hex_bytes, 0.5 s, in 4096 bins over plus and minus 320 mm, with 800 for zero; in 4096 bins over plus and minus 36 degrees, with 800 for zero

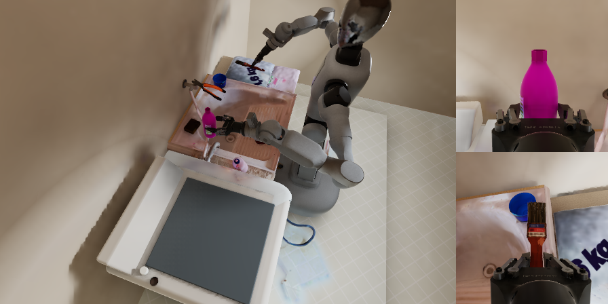R 155 1094 1393, -56 83 4, 35 19 92, 23. L -87 928 770, -90 24 36, 37 -1 93, 64. Camera 1261, 0 84 55, 100 0 0

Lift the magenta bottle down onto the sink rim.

8017FC7FF802803801FFF7A6BB87C440E7FE8FB82A
